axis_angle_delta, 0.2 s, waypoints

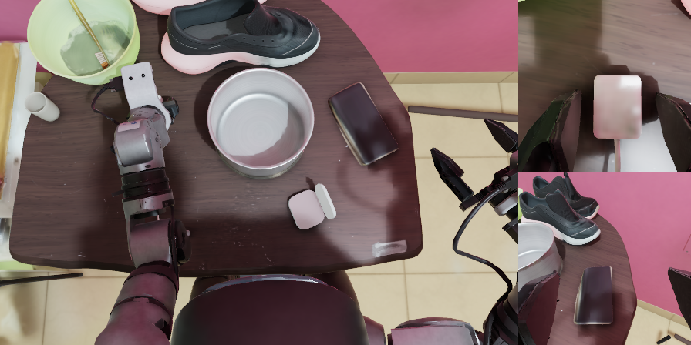R 236 -273 209, 87 39 -29, 40 -91 -2, 80. L 395 179 12, 55 9 -83, 15 -99 -1, 53. Camera 111 12 743, 19 -2 -98, -9 -100 0

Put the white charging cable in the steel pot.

left position: 0.0 0.1 -0.1; rotation: -0.98 -0.07 -0.20 0.6; gripper: 1.3
